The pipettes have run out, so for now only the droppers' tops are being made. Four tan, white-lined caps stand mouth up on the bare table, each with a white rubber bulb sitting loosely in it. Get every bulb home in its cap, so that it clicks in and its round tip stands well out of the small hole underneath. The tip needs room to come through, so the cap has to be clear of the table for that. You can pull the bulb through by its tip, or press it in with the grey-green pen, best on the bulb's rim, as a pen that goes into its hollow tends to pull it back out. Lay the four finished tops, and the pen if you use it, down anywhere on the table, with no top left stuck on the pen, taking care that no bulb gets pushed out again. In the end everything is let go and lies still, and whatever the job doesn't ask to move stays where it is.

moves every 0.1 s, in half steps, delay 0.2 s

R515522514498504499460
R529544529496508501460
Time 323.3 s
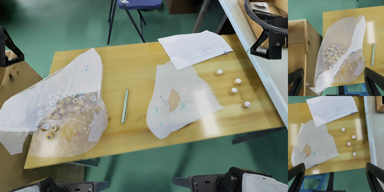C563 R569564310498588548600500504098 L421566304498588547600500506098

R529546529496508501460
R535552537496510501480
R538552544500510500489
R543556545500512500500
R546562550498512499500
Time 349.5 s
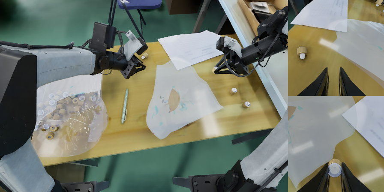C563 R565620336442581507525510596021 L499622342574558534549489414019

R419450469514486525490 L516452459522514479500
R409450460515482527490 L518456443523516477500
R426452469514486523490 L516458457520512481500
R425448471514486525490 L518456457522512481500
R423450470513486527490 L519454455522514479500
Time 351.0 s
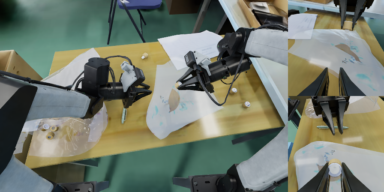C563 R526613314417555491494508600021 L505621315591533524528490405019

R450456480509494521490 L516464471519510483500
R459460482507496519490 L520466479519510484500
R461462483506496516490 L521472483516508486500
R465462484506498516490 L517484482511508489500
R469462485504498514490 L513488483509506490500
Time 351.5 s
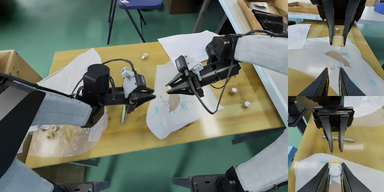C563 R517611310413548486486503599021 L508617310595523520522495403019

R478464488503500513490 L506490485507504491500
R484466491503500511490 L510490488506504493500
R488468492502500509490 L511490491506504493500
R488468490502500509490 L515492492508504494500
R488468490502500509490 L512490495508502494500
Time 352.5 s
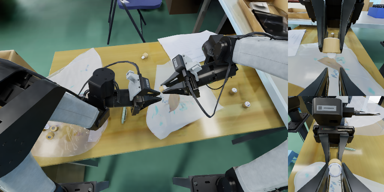C563 R513606308411543486485499599021 L513617308597517516517495402019

L501490498505500497500
L501494498
hold
hold
hold
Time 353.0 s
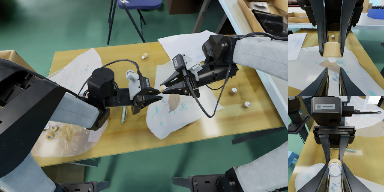C563 R512606308410542486485500599021 L513615308598515516516498401019

L499502498
L499502498
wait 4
L495490503
L492478508
L492470508
L494462507
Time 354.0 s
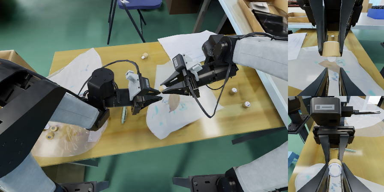C563 R512606308410542486485500599021 L513615308598515516516498401019

L495466509
L497472512
L497478512
L497478512
L497480512
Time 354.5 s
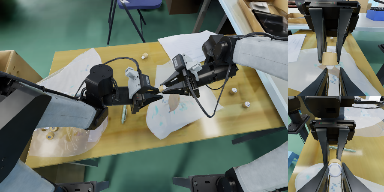C563 R512606308410542486485500599021 L513611307598516515516497401019

L496480513
L496480513
L496480513507500498500
L496480513507500498500
L497482512507500498500
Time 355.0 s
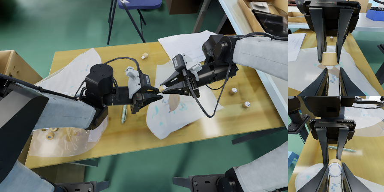C563 R512606308410542486485500599021 L513611307598516515516496401019

L498490506
L499494504
L499494504
L501494504
L501496504
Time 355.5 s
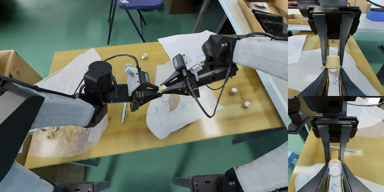C563 R512606308410542486485500599021 L512609308598516515515497401019

L501496504
L501496504
L501496504
L501496502
L501496502
L501496502
L501496502
L499496502
L499496502502498501481
L499496502502498501481
L501496502502500499493
L502498499500500500494
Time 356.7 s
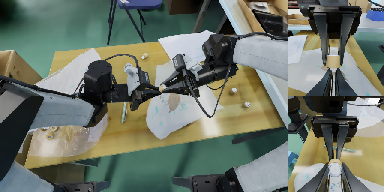C563 R512606308410542487485499599021 L512609308598516515516498401007

L501498498500500500494
R507498498 L501498498498498499494
R511492499
R511492499
R513492499 L501500498496496499494
R513492499 L501504498494496500494
R515492500 L499506498492494500494
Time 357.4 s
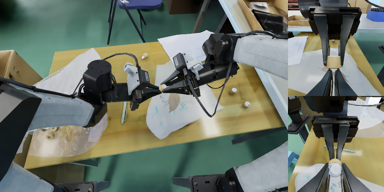C563 R512605308410542486484499599021 L512608308598515515516498401007

R514492502 L496510499492494500494
R516494502 L496512499491494502494
R516494502 L494516500491492502494
R515498504 L494520500491494504494
R513500506 L491520502491494504494
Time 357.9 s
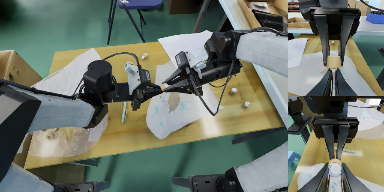C563 R513603307410542485483499599021 L513606308598513516516498401007

R512500508 L491522504491494504494
R512500508 L493520504491494504494
R512500508 L493520504493496504494
R512500508 L493518504493496504494
R508502502 L497510503
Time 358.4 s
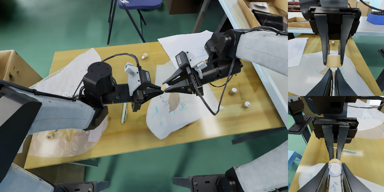C563 R514603307410542485483499599021 L513607307598513517518496402007

R508502502 L497510503
R508500502 L497510503
R506500502 L497510503
R506500502 L497508503
R508500502 L497508503
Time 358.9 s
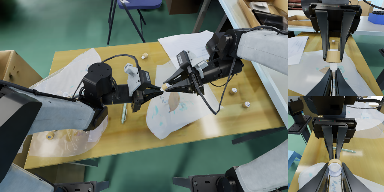C563 R514603307410542485483499599021 L513607307597514518519495402007

R507500504 L497508503
R505500504 L497508503
R506500502 L497508503
R506500502 L497508503
R506500502 L497508503
R506500502498502499520 L497508503
R506500502498502499520 L497508503
R505500504498502499517 L497508503
R492498500 L507502491500506500494
R486496498 L513496483502510499494
R488498499 L513496483502510499494
R519498505501502496500 L491496489502508501494
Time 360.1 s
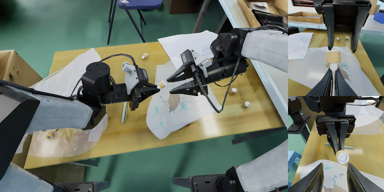C563 R517603308411543487486502599039 L511609310596517523525493403007

R554498515501510490500 L469496498501506502494
R556498514499510489500 L467496499
R571506514497516482500 L470500519501500511494
R575516508494516478500 L481504530500496516494
R577520507492518477500 L487504540498496520494
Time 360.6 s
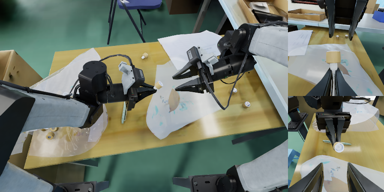C563 R523602311412546491490501600039 L508611311596519522524491403007

R586518512493520473500 L485506554498492522494
R587518514493522471500 L481512561497488526494
R584516513493520471500 L481518559497488526494
R586516512492522471500 L480528559494486528494
R588516512490524470500 L479540561491486531494
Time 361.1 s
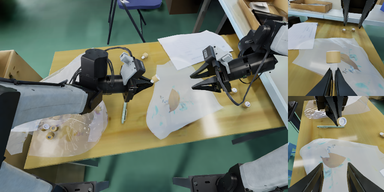C563 R538606314418558500503504600039 L506612319592531524528492404007

R584516511489524472500 L478542558489486530494
R586518512489524472500 L477540560489486530494
R590520513489526472500 L477538562489486530494
R587522514491524473500 L478536558490486528494
R589524515489526472500 L475538560492486529494
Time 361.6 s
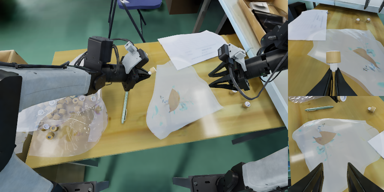C563 R554608317430571509518506598039 L504617330584546529536493407007

R593526518492526471500 L473538559491486531494
R590524521493526471500 L475534560492486529494
R595524522494526469500 L475534560492486529494
R597524523492526469500 L474536557489486530494
R595524522493526471500 L472536555490486528494
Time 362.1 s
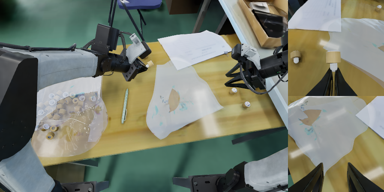C563 R570611320444582514534507594039 L501623342573560532544495410007

R580534518493526471500 L475542539490486528494
R563540513495524474500 L478548521491488526494
R551542512497522474500 L482548514491490525494
R542544507496520478500 L489540511494492521494
R529542506498516485500 L493528510498494514494
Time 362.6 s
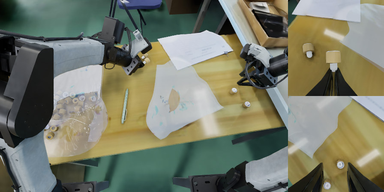C563 R584615323460590518547503588039 L498629350560573534552497415007

R523534506499512489500 L498520508500498508494
R517532505500508494500 L502514507
R513530504502506494500 L505516505
R510532501501506496500 L505516505
R508532500499506496500 L504514507
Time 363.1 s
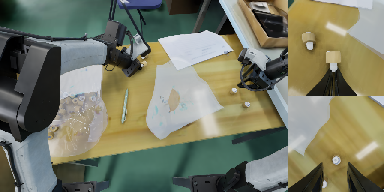C563 R587621324468593519552501585039 L496635350553578534555498416007

R510526503501506496500 L506512508
R510520503 L506508508
R506518500 L506506508
R506514500 L507504506
R506514500 L507504506
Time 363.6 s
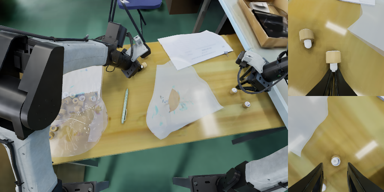C563 R588624324469593519553500585039 L496636350553578533555498417007

R506512500 L505504505
R506512500 L505504505
R504510499 L503502505
R504508499
R502504501 L501498502
